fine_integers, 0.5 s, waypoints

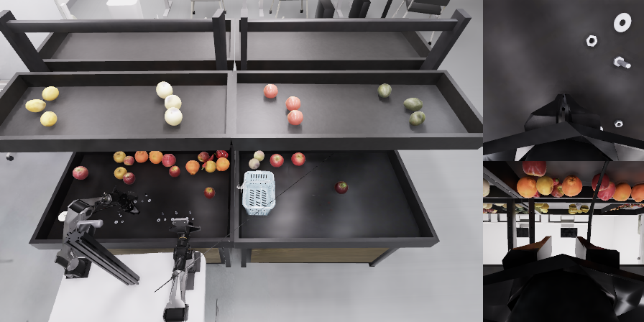R 188 -295 274, 94 -1 -34, 1 100 -1, 29. L 358 99 33, 2 -3 -100, 49 87 -2, 3. Camera -445 -565 1627, 60 -2 -80, -4 -100 0
18829,-29524,27379,31,19165,-123,2914,35817,9949,3275,7861,30109,-386,283

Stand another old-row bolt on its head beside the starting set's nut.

18820,-29566,27455,45,19202,-109,2966,35021,10019,2101,8062,30320,-295,0
